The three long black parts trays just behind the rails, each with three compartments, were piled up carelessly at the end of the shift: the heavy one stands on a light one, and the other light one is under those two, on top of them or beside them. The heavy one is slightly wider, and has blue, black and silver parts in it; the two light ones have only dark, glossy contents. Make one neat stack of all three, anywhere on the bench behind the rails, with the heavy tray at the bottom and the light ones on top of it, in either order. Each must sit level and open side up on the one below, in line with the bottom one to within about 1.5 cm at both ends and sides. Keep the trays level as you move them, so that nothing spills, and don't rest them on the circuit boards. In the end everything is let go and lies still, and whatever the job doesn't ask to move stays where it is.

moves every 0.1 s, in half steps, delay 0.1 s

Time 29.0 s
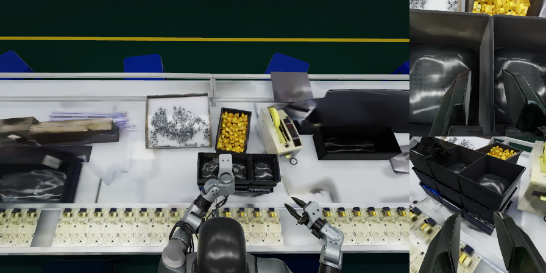C563 R580729293442535574579502561032e588713216 L523745332505572570600493501031e490725274

L500450500502506499500
L507448497505514497500
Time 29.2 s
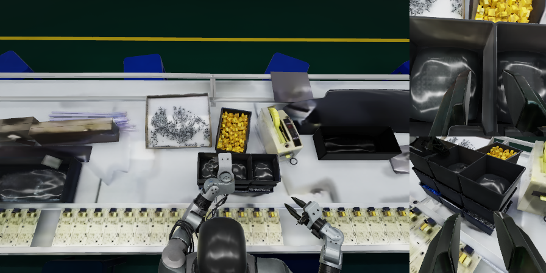C563 R580729293442535574579502561032e588713216 L523742332504571570600494501031e490724275

L505448491516528497500e494502501
L503446488524538495500e480512496
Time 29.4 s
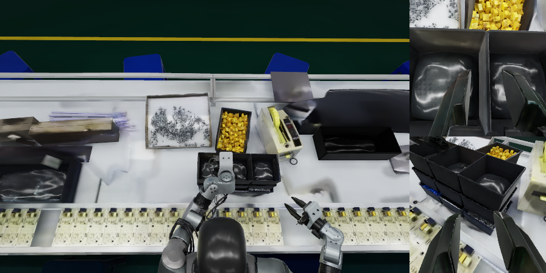C563 R580729293442535574579502561032e588713216 L524736332509569572600493494031e489724275

L485452465531548496500
L473460444536552496500
